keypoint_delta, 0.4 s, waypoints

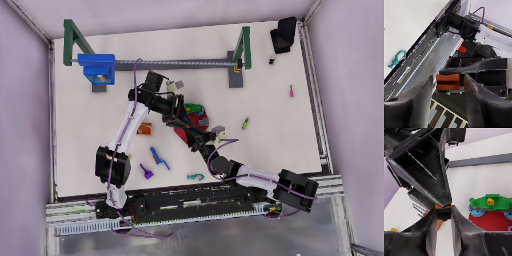R -2 1186 227, -48 -4 88, 76 48 44, 18. L -9 1188 240, 84 49 -21, 51 -86 5, 39. Camera 1391, 1 98 19, 100 -1 0

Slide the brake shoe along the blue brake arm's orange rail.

R500500500513509508486492492 L480488504502496500497504499
